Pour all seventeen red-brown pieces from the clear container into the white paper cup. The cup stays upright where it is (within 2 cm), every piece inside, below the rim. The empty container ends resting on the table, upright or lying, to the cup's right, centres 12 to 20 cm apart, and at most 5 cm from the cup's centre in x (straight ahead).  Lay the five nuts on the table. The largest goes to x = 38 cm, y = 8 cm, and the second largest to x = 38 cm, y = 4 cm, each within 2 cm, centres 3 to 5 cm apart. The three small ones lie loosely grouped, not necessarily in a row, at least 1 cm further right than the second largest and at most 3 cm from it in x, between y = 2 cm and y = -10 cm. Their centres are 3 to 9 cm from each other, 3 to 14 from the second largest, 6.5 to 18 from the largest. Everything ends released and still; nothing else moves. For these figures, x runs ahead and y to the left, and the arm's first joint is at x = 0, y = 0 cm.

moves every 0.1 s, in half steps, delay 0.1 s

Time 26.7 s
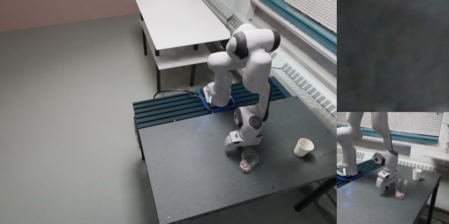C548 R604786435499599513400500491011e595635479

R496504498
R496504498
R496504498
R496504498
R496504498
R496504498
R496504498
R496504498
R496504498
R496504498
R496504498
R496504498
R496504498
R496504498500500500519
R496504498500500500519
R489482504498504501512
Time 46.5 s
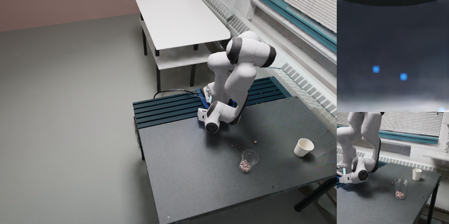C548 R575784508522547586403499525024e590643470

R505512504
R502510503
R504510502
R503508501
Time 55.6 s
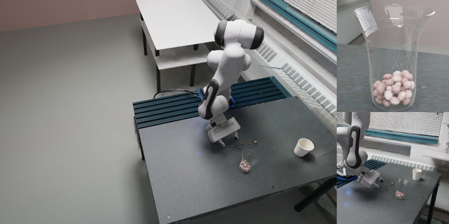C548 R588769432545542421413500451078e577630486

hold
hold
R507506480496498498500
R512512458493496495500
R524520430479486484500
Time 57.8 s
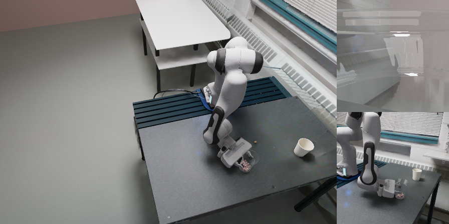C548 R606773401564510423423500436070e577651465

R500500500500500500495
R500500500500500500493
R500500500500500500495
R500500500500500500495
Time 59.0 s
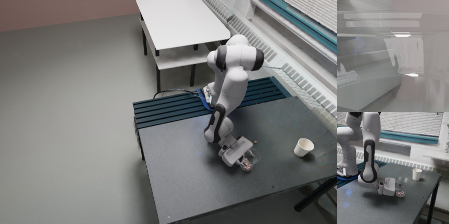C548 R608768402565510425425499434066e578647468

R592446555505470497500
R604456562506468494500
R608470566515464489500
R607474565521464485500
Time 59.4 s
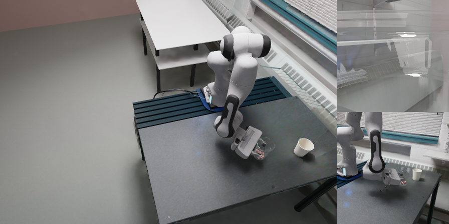C548 R625758412579510439439503421066e584637476

R608480562528464484500
R609484564530464485500
R610490565537462488500
R609492564541462487500
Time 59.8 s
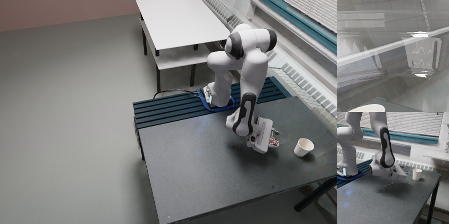C548 R651754428594510468467529410066e592635479

R609494559545464490500
R607500560548466491500
R602506556548466495500
R596508553549466497500
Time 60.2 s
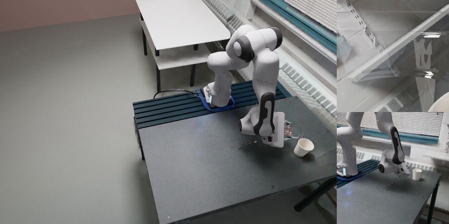C548 R674753442600509498493561421066e599636478

R579510540547474501500
R564512534542478501500
R536512518531488501500
R518510508522494501500
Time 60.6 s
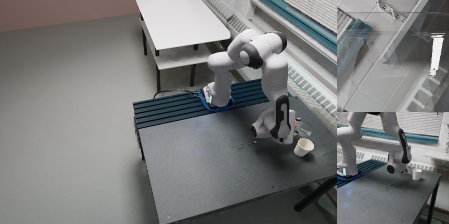C548 R690755451598506518505583445066e605641474

R503504501510498501500
hold
hold
hold
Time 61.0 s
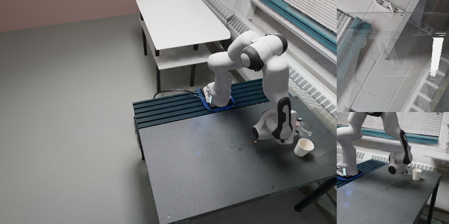C548 R691756452598506520505587450066e606643473

hold
R502498499509500499500
R501496497519500501500
R501496495530500503500
R499494491537500504500
R501490490537500504500
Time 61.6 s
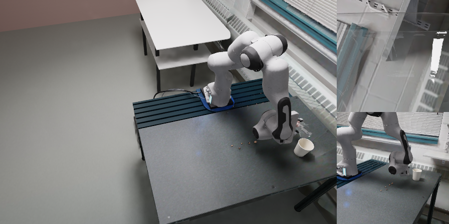C548 R691755451598504521503594466066e606643473

R501490490534500503500
R501492490530500503500
R501492490527500503500
R500494493520500502500
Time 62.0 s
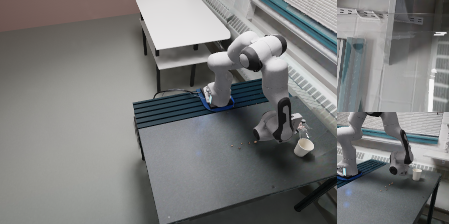C548 R692753449598502521500599490066e605643472

R501496495514500501500
R501496495513500499500
R500496493512500500500
R499496494512500500500
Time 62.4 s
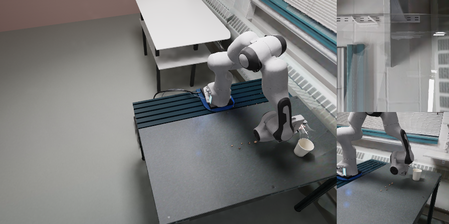C548 R692752448598500521499600502066e604643472

R500496496512500500500
R501494495512500500500
R501496495512500500500
R501496495510498501500
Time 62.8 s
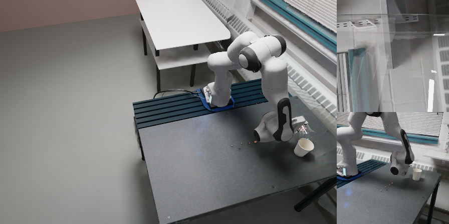C548 R692751447598499521498599510066e604643472

R500496493510500501500
R500496493512500500500
R500496493512500500500
R501494495512500500500
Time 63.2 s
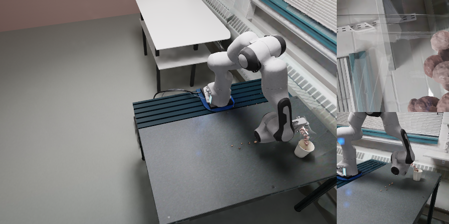C548 R692750446598499521497598518066e604643472

R500494493512500500500
R499494494512500500500
R500496493510500501500
R500494493513500502500
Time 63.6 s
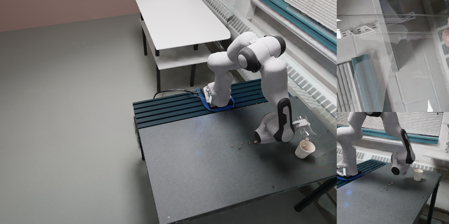C548 R692749445598497521497596527066e603643471

R502494492515500503500
R500490488522500501500
R502488483527500503500
R502490483523500503500
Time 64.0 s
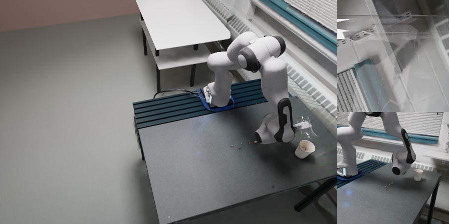C548 R692748443598497521495593538066e603643471

R502494487517500502500
R501498495510500501500
hold
hold
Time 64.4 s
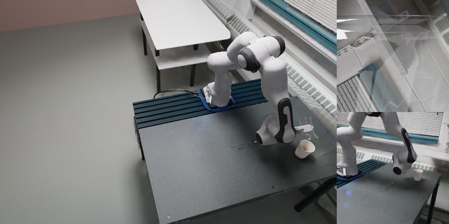C548 R693747441598496520494587550066e602643471

hold
R493502495485500497500
R485500490470500497500
R471504482450500494500
R464506477433500493500
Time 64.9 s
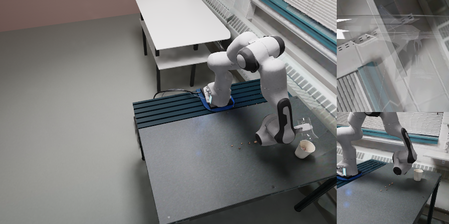C548 R691747440598496521495592540066e602643471

R457510474423500492500
R454510473418500490500
R453512472418500490500
R453514472419500492500
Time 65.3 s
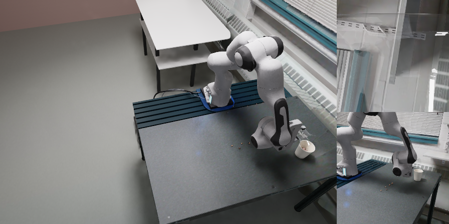C548 R682749433598502521503597476066e599643471

R452516470419500492500
R451516471419500492500
R449520468418500490500
R448524466418500490500
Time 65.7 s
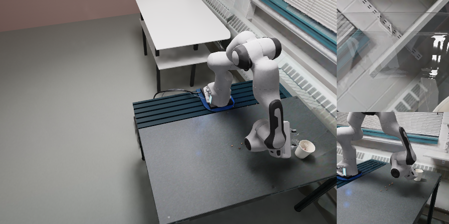C548 R672752427598508518508564424066e596643470

R444532463422500490500
R440536461422500490500
R437550460442498492500
R437564460463498496500
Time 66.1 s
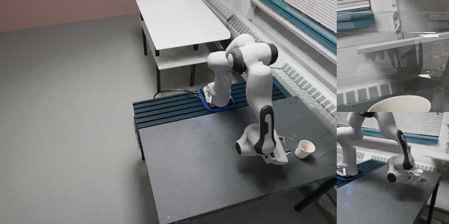C548 R661758420599510513511516402066e593647467

R461566472482498497500
R482556485
R499536498
R501522497
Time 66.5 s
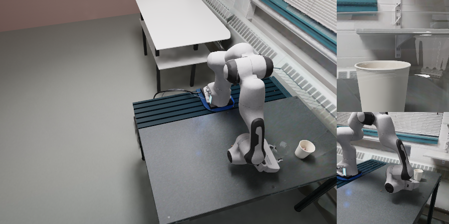C548 R652771414599510511511500401066e589658459

R499508498
hold
hold
hold
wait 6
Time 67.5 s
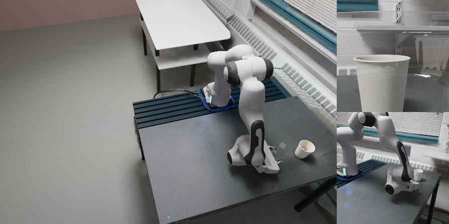C548 R652773414599510512512499401066e589660459

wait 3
R498502501501500502514
R498502501501500502513
R501500502502500499510
R503494501
R502496499
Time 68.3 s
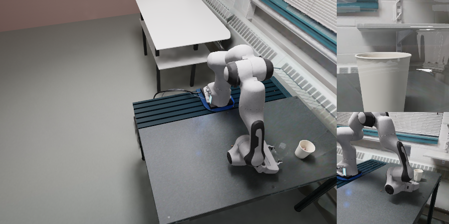C548 R652774414599510512512500401078e589660458

hold
R482498497
R462498494
R426490492
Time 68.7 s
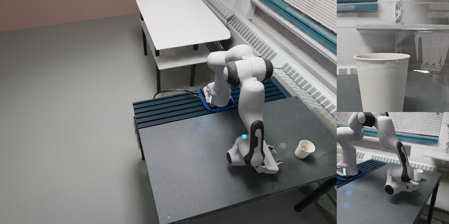C548 R652773414599510512512500401078e589660458

R409480491
R412462491
R427448494
R461450500
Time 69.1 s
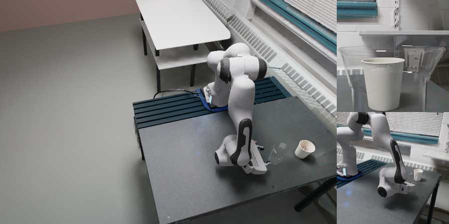C548 R633768411599510511511500401078e581657460

R480460502
R497484506
R499496505
hold
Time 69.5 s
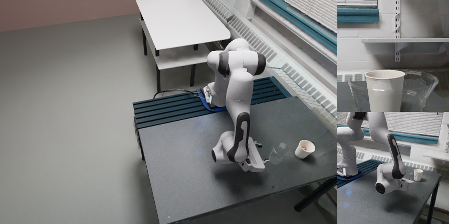C548 R629762411599510512512500401078e580652463

hold
hold
hold
hold
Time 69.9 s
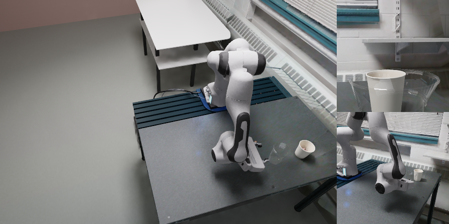C548 R629762411599510512512500401078e580652463

hold
hold
hold
hold
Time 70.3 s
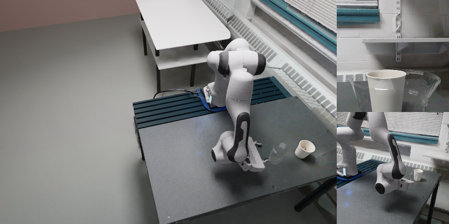C548 R629762411599510512512500401078e580652463

hold
hold
hold
hold
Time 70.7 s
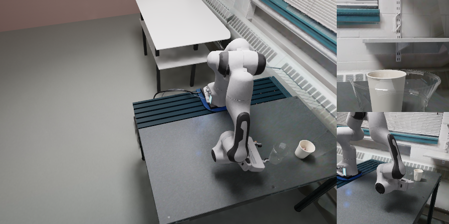C548 R629762411599510512512500401078e580652463

done
